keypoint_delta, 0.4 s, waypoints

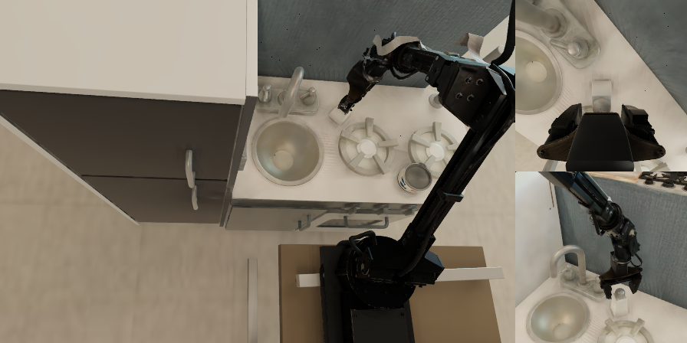R 289 618 365, 0 100 -1, 68 1 73, 56. Camera 700, 13 95 30, 99 -13 0

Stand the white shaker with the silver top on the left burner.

R502515500500500500499500501
